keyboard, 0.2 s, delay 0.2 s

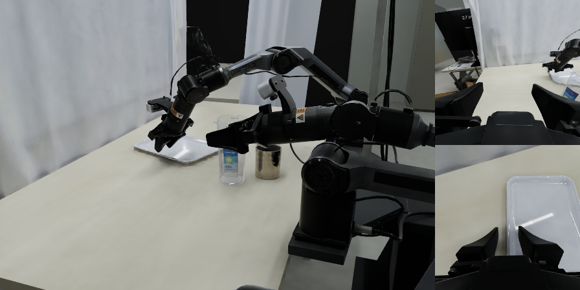R -163 378 1110, -42 84 35, 62 -1 78, 40. L 15 212 686, -91 21 34, 37 12 92, 100. Camera 425, 0 32 95, 100 1 0

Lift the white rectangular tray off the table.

R> x1
